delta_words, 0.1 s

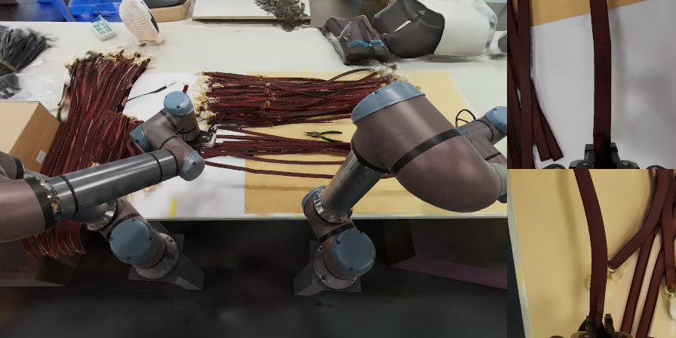R 655 857 460, 0 100 0, 16 0 99, 10. L -214 867 527, 0 100 0, -23 0 -97, 15. Camera 970, 0 87 49, 100 0 0

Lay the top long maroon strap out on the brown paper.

R right 11 down 47 near 46 cw 1 close 10 L right 12 down 46 near 19 cw 1 close 15
